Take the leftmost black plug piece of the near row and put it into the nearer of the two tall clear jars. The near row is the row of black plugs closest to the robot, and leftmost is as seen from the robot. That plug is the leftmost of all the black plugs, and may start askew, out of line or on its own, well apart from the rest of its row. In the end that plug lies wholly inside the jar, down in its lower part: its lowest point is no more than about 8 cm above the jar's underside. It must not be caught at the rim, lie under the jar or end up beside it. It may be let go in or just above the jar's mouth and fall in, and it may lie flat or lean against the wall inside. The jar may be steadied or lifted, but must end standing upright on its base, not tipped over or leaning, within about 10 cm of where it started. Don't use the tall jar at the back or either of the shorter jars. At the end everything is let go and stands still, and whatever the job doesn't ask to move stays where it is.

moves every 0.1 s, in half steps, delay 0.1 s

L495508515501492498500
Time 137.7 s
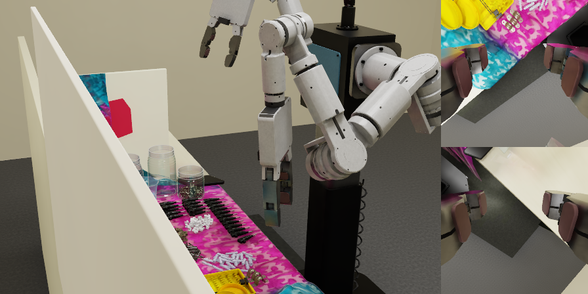C520 R498616826471595493417478551101e574541896 L537665586507600503538495592102e572622569

R496498501 L487512529499488497500
R496500501 L480522550499478497494e496492499
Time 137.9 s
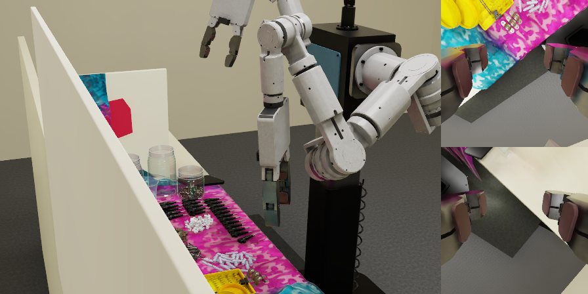C520 R498616827471595493417478551101e574541896 L537666588508600503534494594102e571622570

L474530565499470496494e496492499
L475536568498468493496
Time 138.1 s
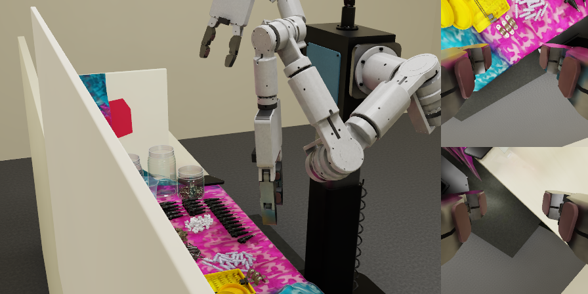C520 R498616827471595493417478551101e574541896 L534669594509600504523494597094e570623571

L469540578498466493492
L470542583498464493500
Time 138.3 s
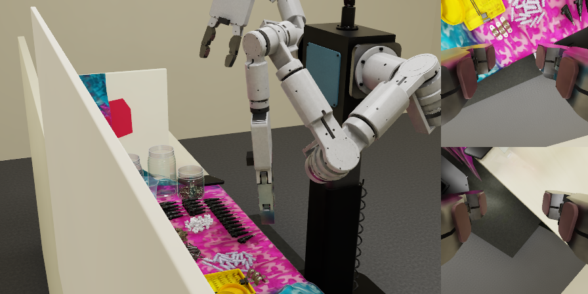C520 R498616827471595493417478551101e574541896 L531673601511599505509494599083e568624574

L471544581500464494492e479512535
L471544579500466494483e481512534
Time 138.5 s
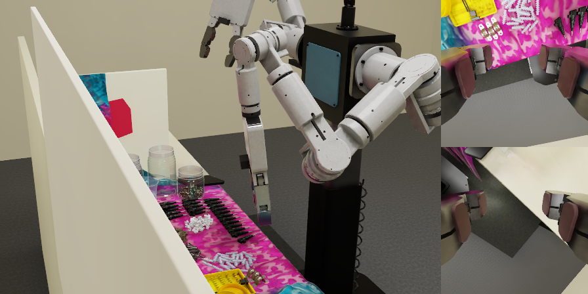C520 R498616826471595493417478551101e574541896 L527678610513599507494494600082e565626579

L473544575498464493495
L473548580498464493495
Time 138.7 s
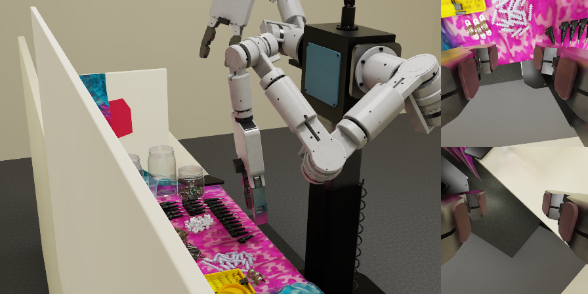C520 R497616826471595493417478551101e574541896 L524683618515599508479495598071e564628583

L473550580501464492492
L476552577501464492500
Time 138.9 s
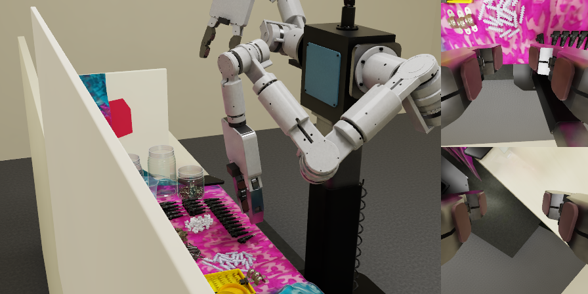C520 R497616826471595493417478551101e574541896 L521688626516598510464496593059e562631588

L478554573500464494491
L483556564500468494487
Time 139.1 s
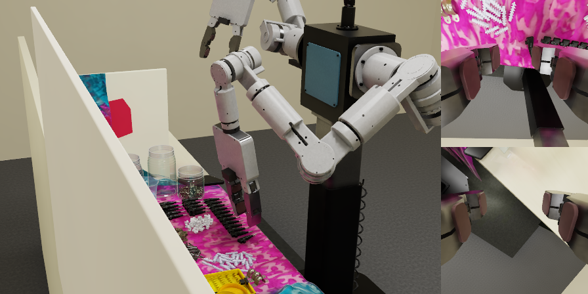C520 R497616826471595493417478551101e574541896 L519694634518598513451497587058e560634593

L488558555500470494500
L497546533499480496505
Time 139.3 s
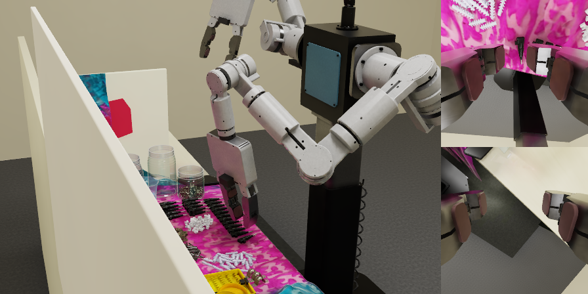C520 R497616826471595493417478551101e574541896 L517700641518597515440499580049e560637597

L503534516499488497500
L502514507
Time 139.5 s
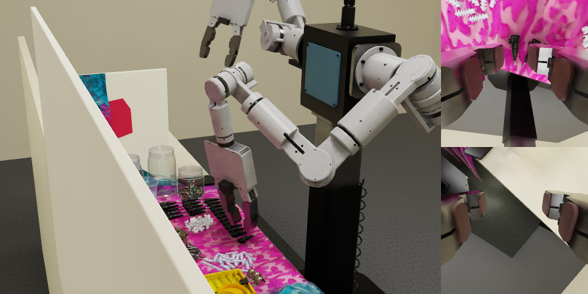C520 R497616826471595493417478551101e574541896 L517705644519597516434500575051e561640599

hold
hold
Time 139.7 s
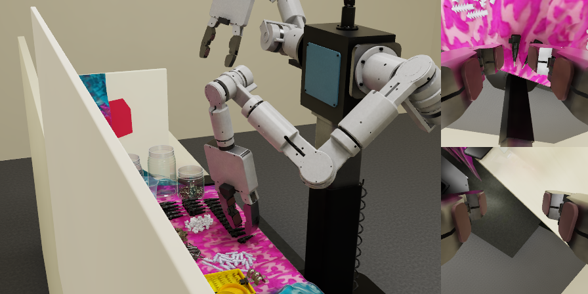C520 R497616826471595493417478551101e574541896 L518707644519597516433501574051e562641599

L498498499
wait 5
L500508500
L503518499500502500500
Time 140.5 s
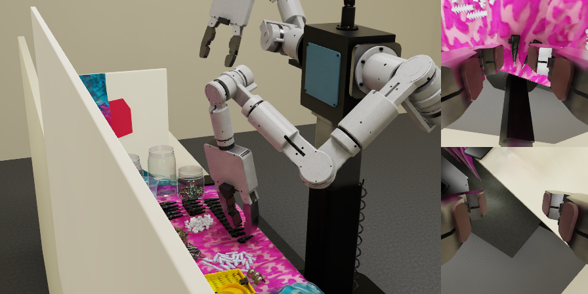C520 R497616826471595493417478551101e574541896 L517707644519597516433501574051e562641599

L503526497500504500490
L505534498500504500490
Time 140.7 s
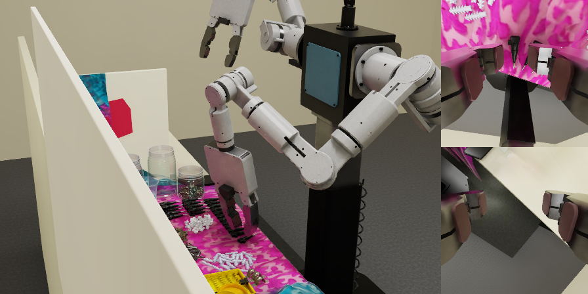C520 R497616826471595493417478551101e574541896 L517709644519597516434501575044e562642599

L504532499500502500496
L504526499500500500494
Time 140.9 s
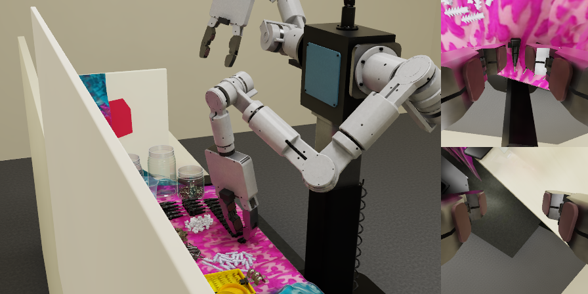C520 R497616826471595493417478551101e574541896 L518712644519597516435500576037e563644599

L504518499
L502512501
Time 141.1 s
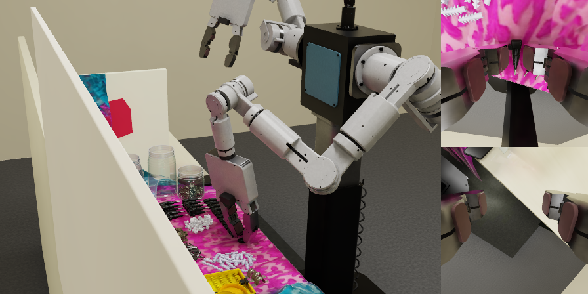C520 R497616826471595493417478551101e574541896 L518714644519597516435500576035e564645598

L502508501500500500494
L500506500
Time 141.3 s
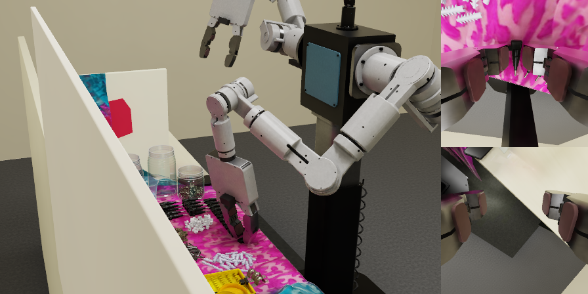C520 R497616826471595493417478551101e574541896 L518715644519597516435500576029e565646598

L500506500500500500493
L500506500500500500488
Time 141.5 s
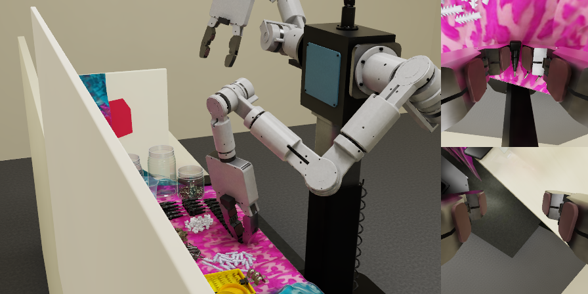C520 R497616826471595493417478551101e574541896 L518716644519597516435500576025e565646598

L502506501
L500506500
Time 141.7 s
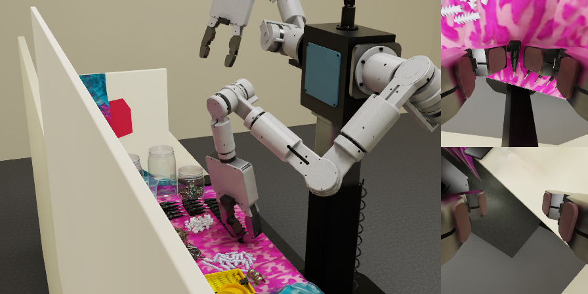C520 R497616826471595493417478551101e574541896 L518716644519597516435500576018e565646598

L500504500
L500504500
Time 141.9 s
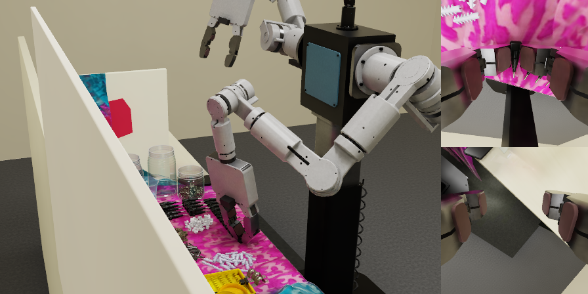C520 R497616826471595493417478551101e574541896 L518717644519597516435500576018e565646598

hold
hold
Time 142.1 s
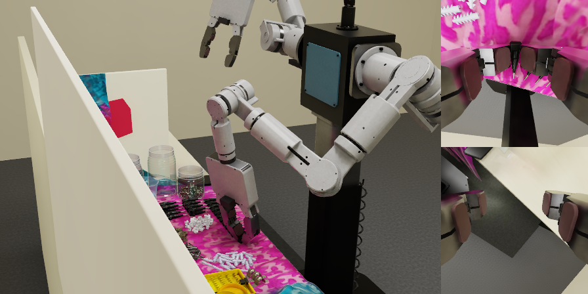C520 R497616826471595493417478551101e574541896 L518717644519597516435500576018e565646598

L501494498
L500488500
L499478502
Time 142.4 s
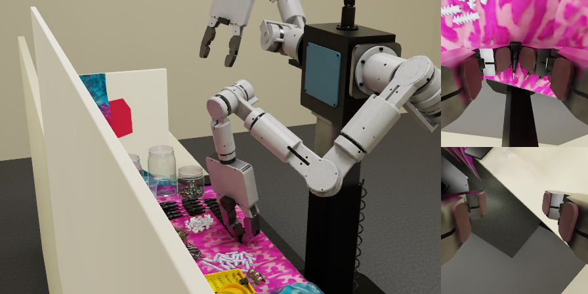C520 R497616826471595493417478551101e574541896 L518717644519597516435500576018e565646598

L499468502
L497456503
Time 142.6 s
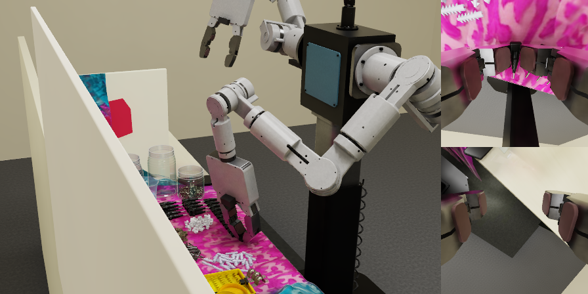C520 R497616826471595493417478551101e574541896 L519715644519597515435501576018e564645598

L494450506
L490450509
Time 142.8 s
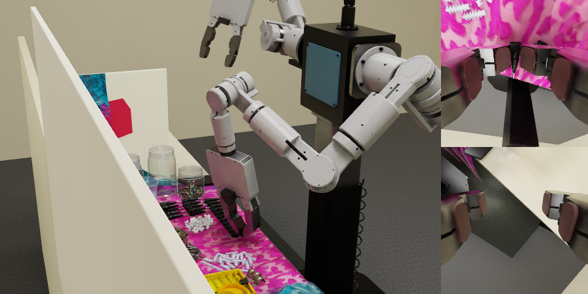C520 R497616826471595493417478551101e574541896 L518710644519597515435501576018e563643599

L490454511
L490466511
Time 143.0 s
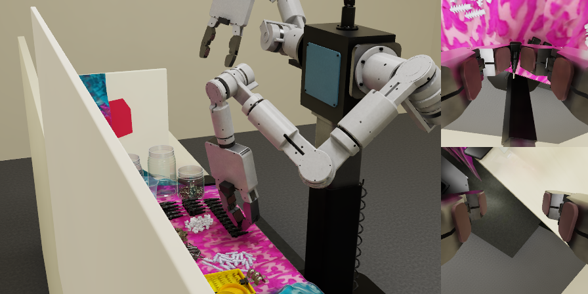C520 R497616826471595493417478551101e574541896 L517705645519597516435501576018e561640600

L490474509
L496486505
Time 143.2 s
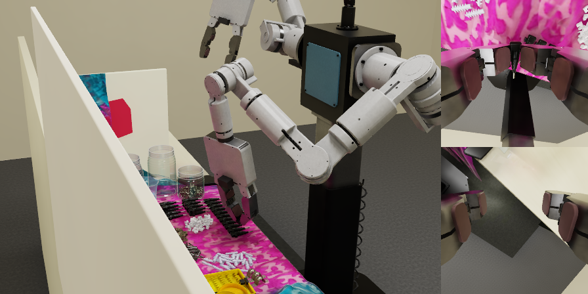C520 R497616826471595493417478551101e574541896 L516701646519597516435500576018e559638601

L497496501
hold
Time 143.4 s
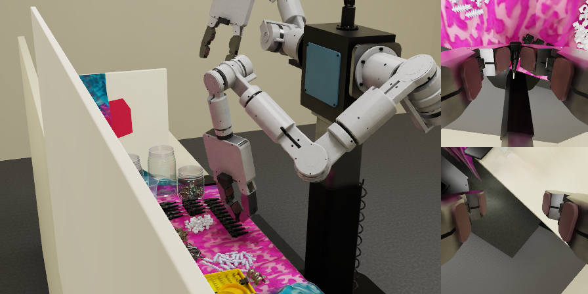C520 R497616826471595493417478551101e574541896 L516700647519597515435500576018e559637601

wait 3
L495484509501506504500
L488468515500510511500
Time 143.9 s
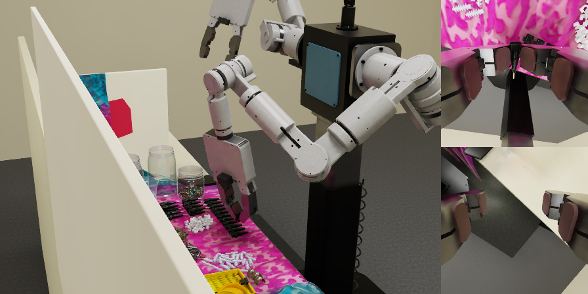C520 R497616826471595493417478551101e574541896 L516700647519597515436500576018e558637602

L475446529499518519500
L467432539499526525500
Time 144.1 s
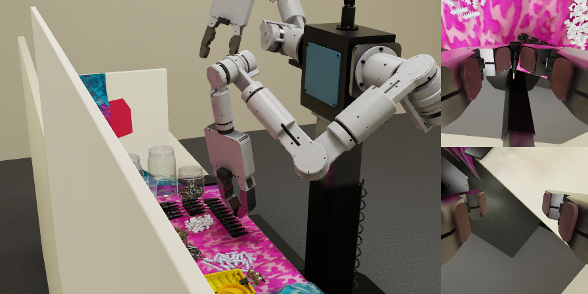C520 R497616826471595493417478551101e574541896 L514696649514598515439497579018e557635602

L457424553498530529500
L453422559497532531500
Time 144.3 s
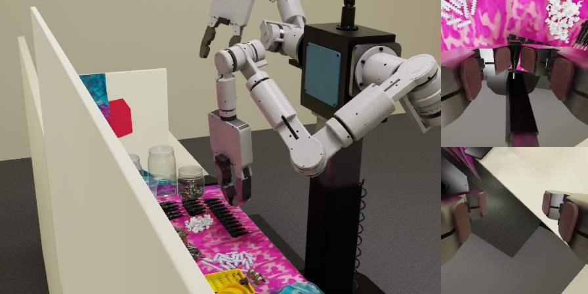C520 R497616826471595493417478551101e574541896 L510688654506599514448492585018e555632604

L449426564499534532500e478450513
L444432565499532532500e480452508
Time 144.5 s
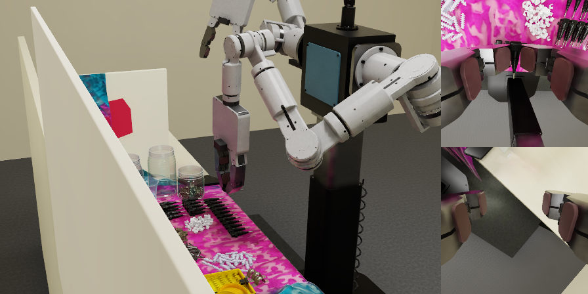C520 R497616826471595493417478551101e574541896 L505680660496599513460487591018e553628606

L442438566497532531500
L442440571499532532500
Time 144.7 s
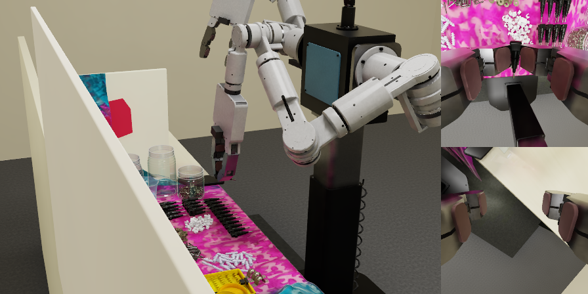C520 R497616826471595493417478551101e574541896 L499673667487598513473483595018e551623607

L441446574499532532500
L438452576497532531500
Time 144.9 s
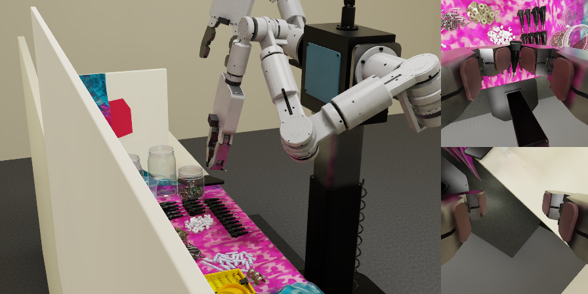C520 R497616826471595493417478551101e574541896 L492667675477596515487481597018e549620610

L438460577497532531500
L437464579500532530500
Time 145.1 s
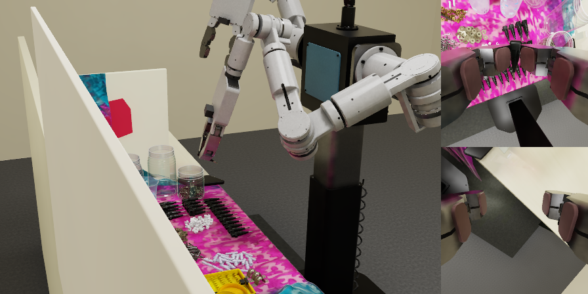C520 R497616826471595493417478551101e574541896 L486662683468593518501481598018e548618611

L435472579500532530500
L435478579497532531500e500522523
